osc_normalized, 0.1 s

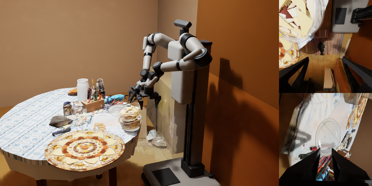R 291 -210 77, 65 32 -69, 62 30 72, 29. L 302 182 182, 0 1 -100, -100 0 0, 89. Camera 922 1696 870, -33 -88 -34, -94 35 0

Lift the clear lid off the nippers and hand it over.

[-0.006, -0.013, -0.014, 0.003, -0.016, -0.004, 0.35, 0.000, 0.000, 0.000, 0.000, 0.000, 0.000, -0.99]
